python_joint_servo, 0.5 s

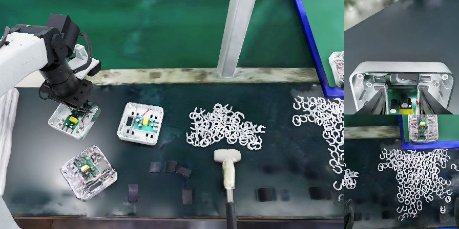R joints -12 77 99 -84 -5 -11, 275 -356 308, 47 -1 -88, -1 -100 1, 98. L joints -7 115 83 -58 0 16, 370 265 38, 1 1 -100, -40 -92 -1, 33. Camera 21 13 712, 43 2 -90, 1 -100 -2
right.servo_j([-0.215, 1.347, 1.725, -1.469, -0.088, -0.187])
right.gripper.move(0.098)
left.servo_j([-0.125, 2.004, 1.448, -1.005, -0.006, 0.283])
left.gripper.move(0.033)

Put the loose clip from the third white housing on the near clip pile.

left.servo_j([-0.126, 2.037, 1.422, -0.967, -0.010, 0.290])
left.gripper.move(0.034)
